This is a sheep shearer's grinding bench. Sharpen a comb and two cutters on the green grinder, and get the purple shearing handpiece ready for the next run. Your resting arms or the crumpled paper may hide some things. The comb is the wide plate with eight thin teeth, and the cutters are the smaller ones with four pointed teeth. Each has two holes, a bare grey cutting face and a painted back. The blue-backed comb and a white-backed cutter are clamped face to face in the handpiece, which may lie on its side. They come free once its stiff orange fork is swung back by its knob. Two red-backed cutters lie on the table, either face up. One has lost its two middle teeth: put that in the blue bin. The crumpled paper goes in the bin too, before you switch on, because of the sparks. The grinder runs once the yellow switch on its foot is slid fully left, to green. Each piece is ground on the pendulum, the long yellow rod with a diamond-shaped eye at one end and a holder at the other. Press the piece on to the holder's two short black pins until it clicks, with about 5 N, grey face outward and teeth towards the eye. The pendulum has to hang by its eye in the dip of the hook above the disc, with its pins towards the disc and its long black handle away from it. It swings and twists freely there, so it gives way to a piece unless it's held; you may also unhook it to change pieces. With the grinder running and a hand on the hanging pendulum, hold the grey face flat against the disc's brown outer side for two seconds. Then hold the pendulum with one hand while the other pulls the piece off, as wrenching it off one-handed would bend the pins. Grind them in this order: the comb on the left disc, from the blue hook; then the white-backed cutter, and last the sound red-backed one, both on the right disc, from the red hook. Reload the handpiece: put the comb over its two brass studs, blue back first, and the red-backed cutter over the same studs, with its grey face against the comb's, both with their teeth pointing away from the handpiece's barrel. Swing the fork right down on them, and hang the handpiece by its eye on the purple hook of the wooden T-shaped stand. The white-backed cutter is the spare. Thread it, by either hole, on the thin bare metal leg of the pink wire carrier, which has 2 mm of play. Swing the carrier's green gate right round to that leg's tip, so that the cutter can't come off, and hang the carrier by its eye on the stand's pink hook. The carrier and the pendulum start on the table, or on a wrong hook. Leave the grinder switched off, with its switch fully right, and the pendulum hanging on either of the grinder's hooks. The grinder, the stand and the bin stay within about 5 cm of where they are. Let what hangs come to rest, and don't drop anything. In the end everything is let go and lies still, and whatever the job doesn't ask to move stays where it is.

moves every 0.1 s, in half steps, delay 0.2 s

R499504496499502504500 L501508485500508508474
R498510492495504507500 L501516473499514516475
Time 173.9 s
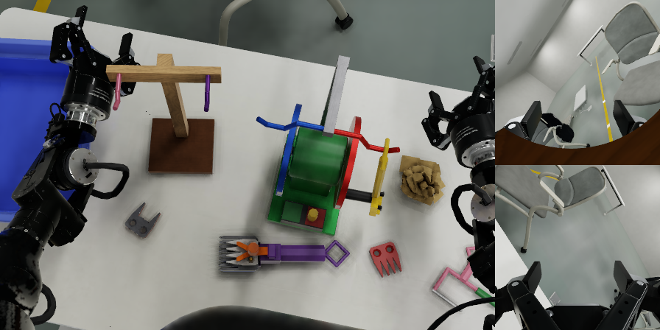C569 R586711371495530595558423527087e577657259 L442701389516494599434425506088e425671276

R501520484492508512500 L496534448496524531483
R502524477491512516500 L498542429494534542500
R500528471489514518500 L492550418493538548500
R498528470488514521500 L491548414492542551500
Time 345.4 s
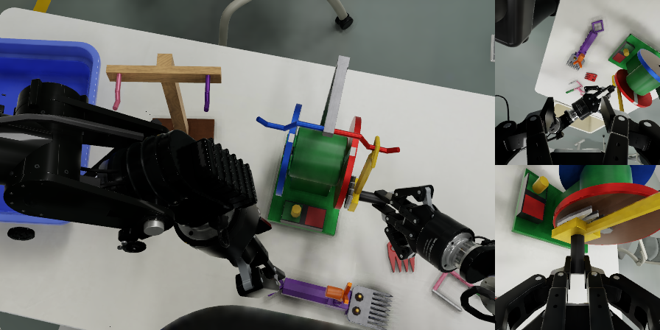C569 R556736326449557565513431571018e598661234 L507673287539592495525484405061e428586291

R496502501500502502490
R494502501501500504490
R492502502
R494502501501500504490
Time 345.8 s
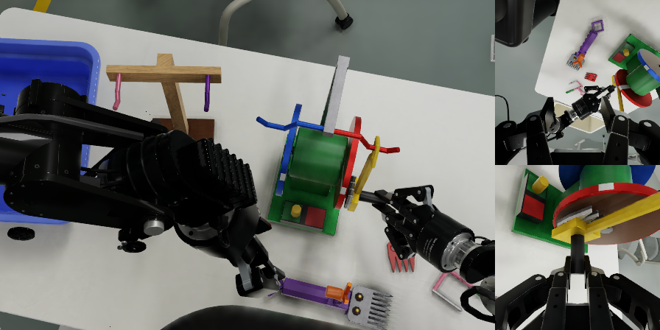C569 R556736326449557565513431571018e598661235 L507673287539592495525484405061e428586291

R494502501
R494502501
R494502501
R496502501
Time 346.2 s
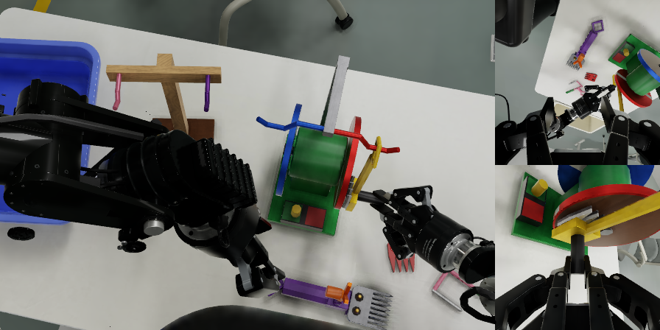C569 R555736326448555565514431571018e597662235 L507673287539592495525484405061e428586291

hold
hold
hold
hold
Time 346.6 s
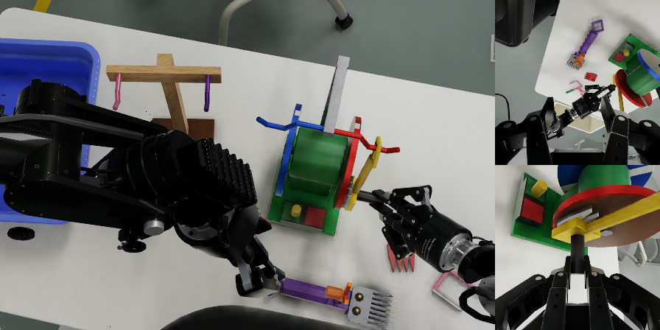C569 R555736326448555565515431571018e597662235 L507673287539592495525484405061e428586291

hold
hold
hold
hold
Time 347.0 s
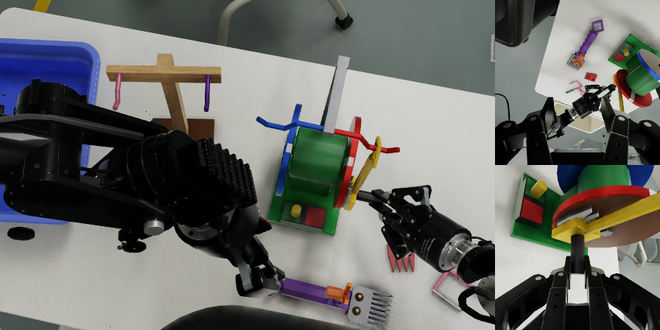C569 R554736326448555565515431571018e596662235 L507673287539592495525484405061e428586291

hold
hold
hold
hold
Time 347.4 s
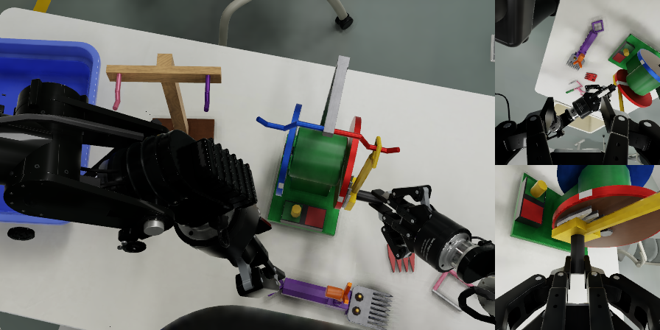C569 R554736326448555565515431571018e596662235 L507673287539592495525484405061e428586291

hold
hold
hold
hold
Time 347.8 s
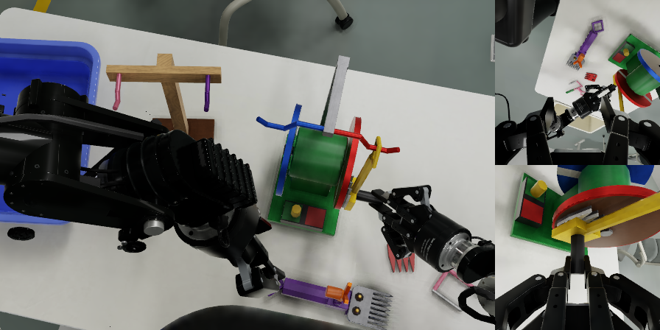C569 R554736326448555565515431570018e596662235 L507673287539592495525484405061e428586291

hold
hold
hold
hold
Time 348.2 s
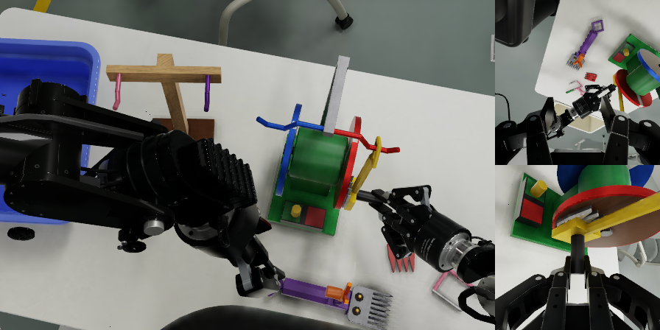C569 R554736326448555565515431570018e596662235 L507673287539592495525484405061e428586291

hold
hold
hold
hold
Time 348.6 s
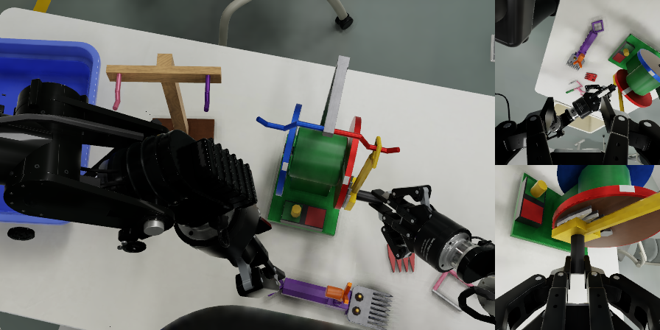C569 R554736326448555565515431570018e596662235 L507673287539592495525484405061e428586291

hold
hold
hold
hold
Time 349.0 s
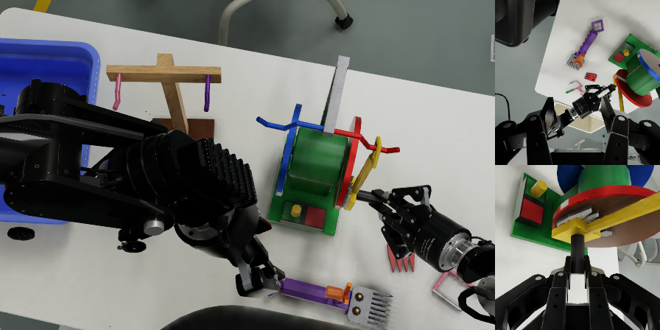C569 R554736326448555565515431570018e596662235 L507673287539592495525484405061e428586291

hold
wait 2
R496500501500500502490
R494500501503500504490
R494500501
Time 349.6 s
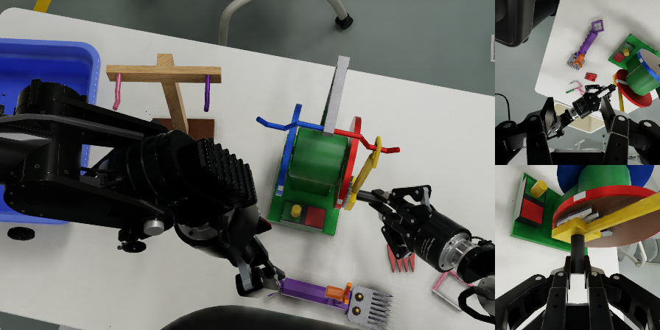C569 R554736326448555565515431570018e596662235 L507673287539592495525484405061e428586291

R494500499
R495500497
R495500497
R495500497
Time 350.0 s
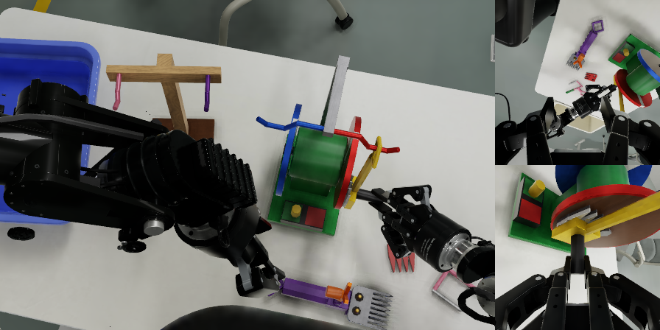C569 R554736327448554566516430570018e596662235 L507673287539592495525484405061e428586291

R495500497
R496500499
R496500499
R495500497
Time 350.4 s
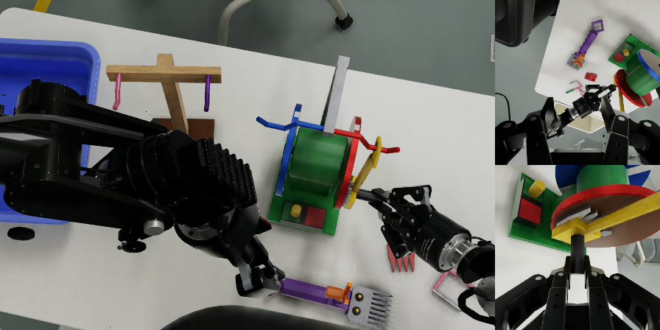C569 R554736327448554566516430570018e596662235 L507673287539592495525484405061e428586291

R496500499
R496500499
R496500499
R496500499
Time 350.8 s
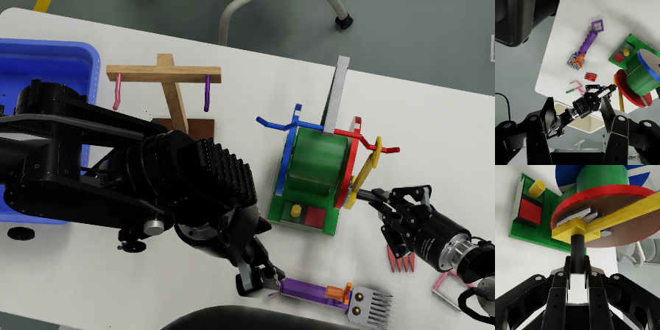C569 R554736327448554566516430570018e596662235 L507673287539592495525484405061e428586291

R496500499
R496500499
R496500499
R496500499
R496500499
R496500499
R496500499
R496500499
R496500499
R496500499
R496500499
R496500499
R496500499
R496500499
R496500499
R496500499
R496500499
R496500499
R496500499
R496500499
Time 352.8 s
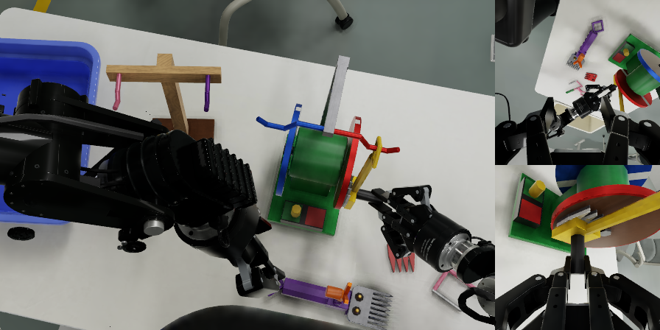C569 R554736327448554566516430570018e596662235 L507673287539592495525484405061e428586291

R496500499
R496500499
R496500499
R496500499
R496500499
R496500499
R496500499
R496500499
R496500499
R496500499
R496500499
R496500499
R496500499
R496500499
R504488497500500498490
R513476495498502492490
R524474495
R530478498
R534480497
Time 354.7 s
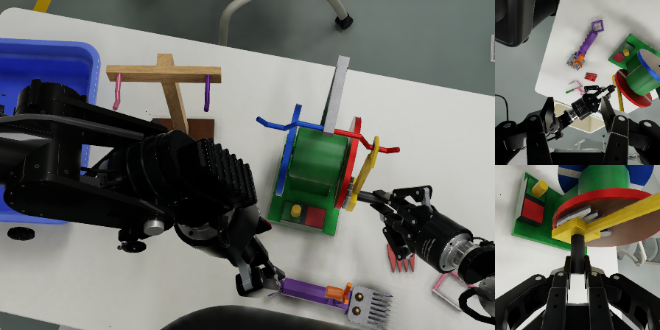C569 R555734325449557565513430571018e599661234 L507673287539592495525484405061e428586291

R534474497
R534476497
R532480496
R526486497
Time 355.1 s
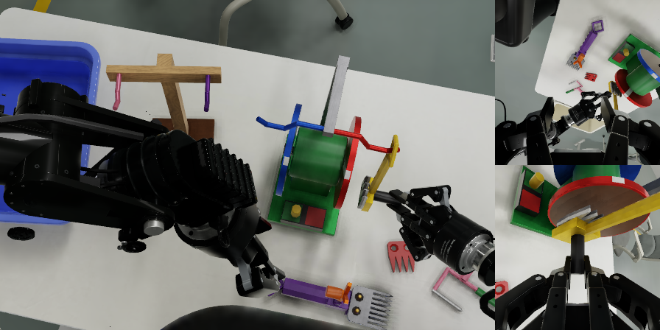C569 R562731324450557565513430571018e602658231 L507673287539592495525484405061e428586291

R520490500
R511492502
R509494502
R505494503
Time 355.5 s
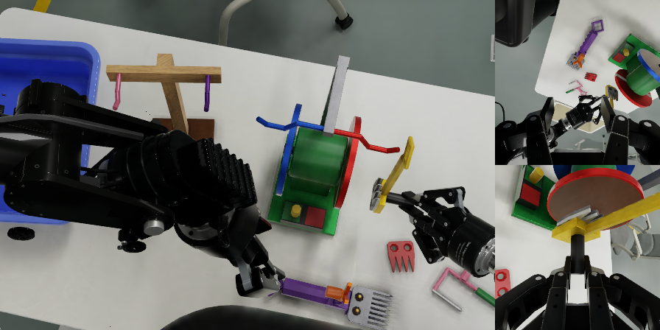C569 R565729323450557565513430571018e604656230 L507673287539592495525484405061e428586291

R503494504
R503492504
R503492504
R501494504
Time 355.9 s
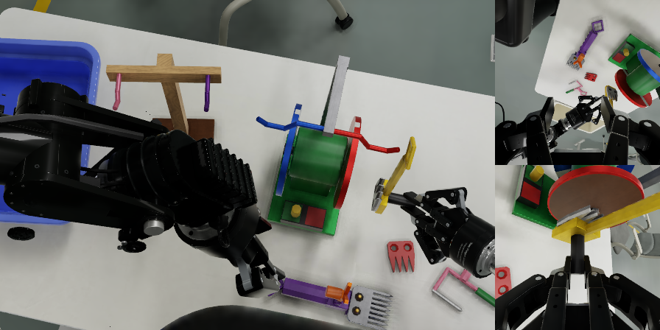C569 R566729323450557565513430571018e604656230 L507673287539592495525484405061e428586291

R498498502
hold
hold
hold
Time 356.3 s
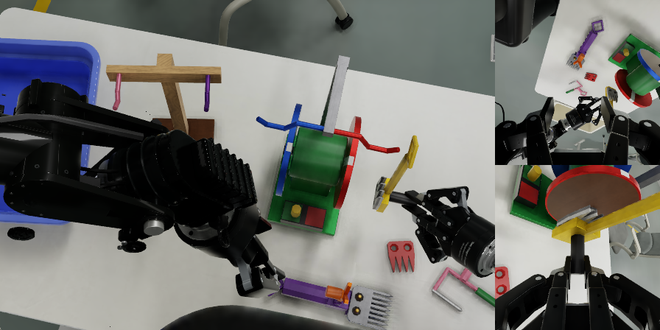C569 R566729323450556566514430570018e605656230 L507673287539592495525484405061e428586291

hold
hold
hold
hold
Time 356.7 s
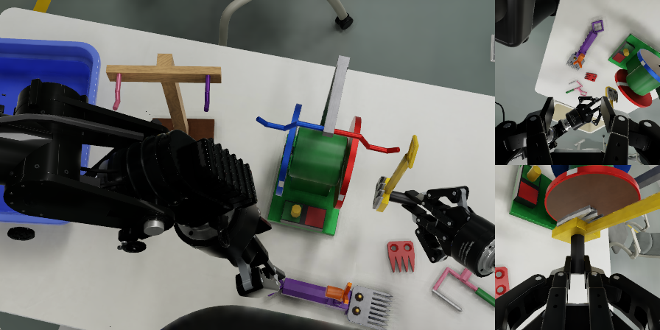C569 R566729323450556566514430570018e605656230 L507673287539592495525484405061e428586291

hold
hold
hold
hold
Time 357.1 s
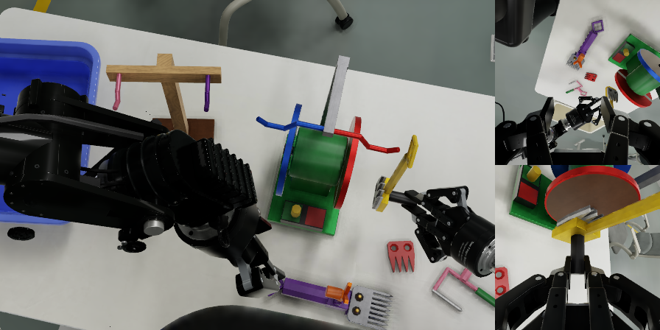C569 R566729323450556566514430570018e604656230 L507673287539592495525484405061e428586291

hold
hold
R517494494500498502490 L498500498
R533490489 L497498496
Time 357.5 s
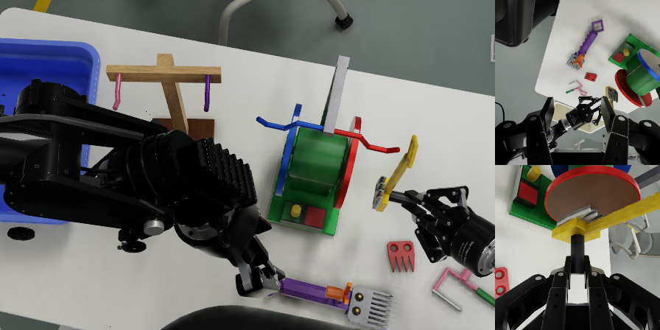C569 R566729323450556566514430570018e605656230 L507673287539592495525484405061e428586291

R531478480497496507490 L497498495
R510466469496492513490 L497496495
R481456465496488519490 L497496495
R462454461494486522490 L499498494
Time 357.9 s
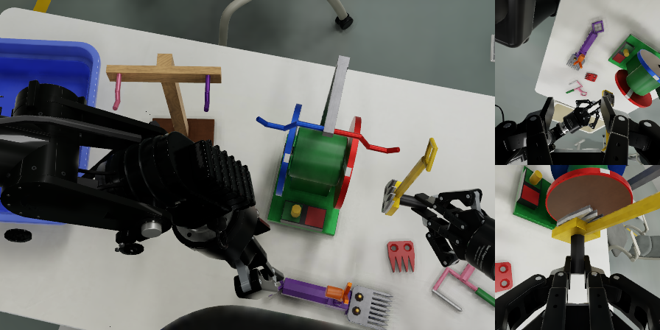C569 R569725320445554564515431571018e607654228 L506672286539592495525484405061e427586290

R437444451493482528490 L501500494
R421436444492480532490 L503502495
R410430439491478535490 L509506496
R408430437491476535490 L513510495
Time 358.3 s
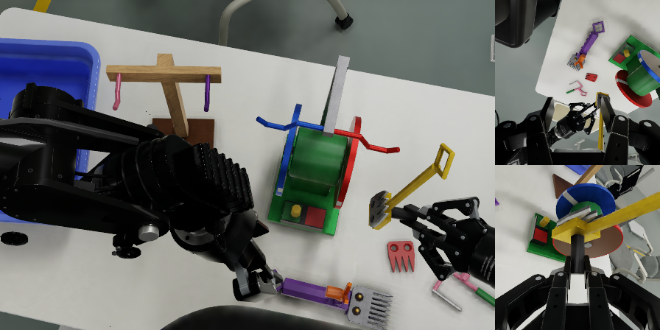C569 R558715312429544555520438576018e610651225 L506672286539592495525484405061e427586290

R407430435491476535490 L516512497
R408428437491478535490 L516514499
R421438444491480528490 L516514499
R435448452493482524490 L514512497
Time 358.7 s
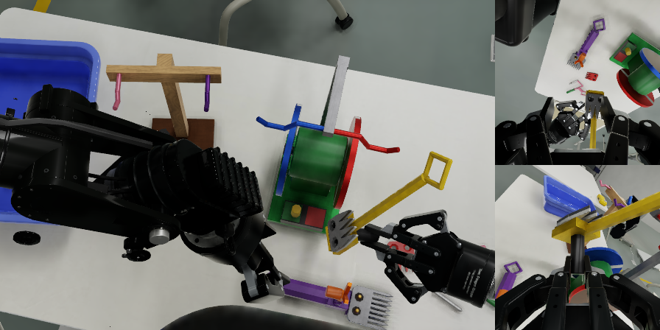C569 R538700300412526540522448583018e611649223 L509674286539592495525484404061e430586291

R454462466495488517490 L507508496
R467472478498492511490 L506506499
R483488487499496504490 L504504499
R494498493
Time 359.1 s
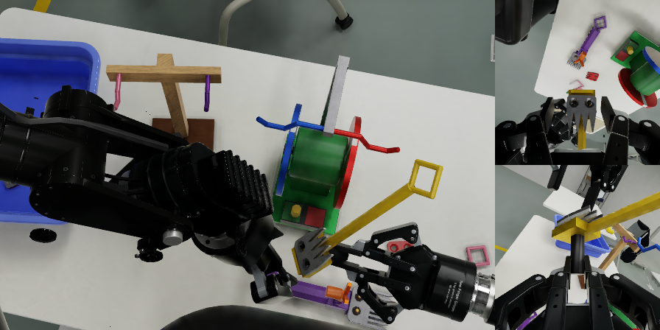C569 R527690292406514530521455587018e611649223 L511675286539592495525484404061e433587293

R497500496
R497500496
R497500496
hold
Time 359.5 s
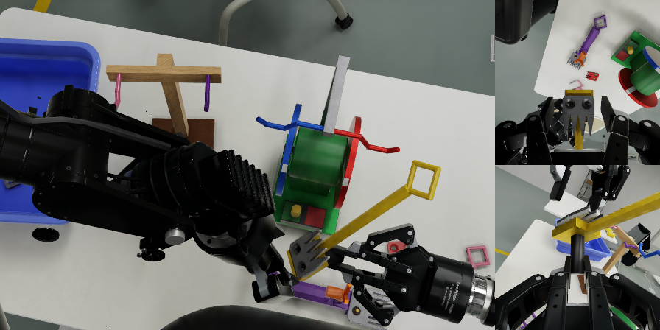C569 R525689291405513529521455587018e611649223 L511676286539592495525484405061e433587293

hold
hold
hold
hold
